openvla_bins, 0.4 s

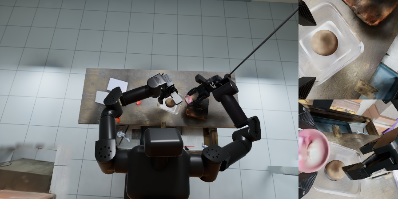R 264 11 1226, -64 48 61, 6 -75 66, 82. L 135 5 1282, 10 43 90, -86 49 -14, 96. Camera 1312, 1 -32 -95

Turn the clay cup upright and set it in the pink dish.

141 129 132 137 137 115 164 138 128 139 143 124 147 237
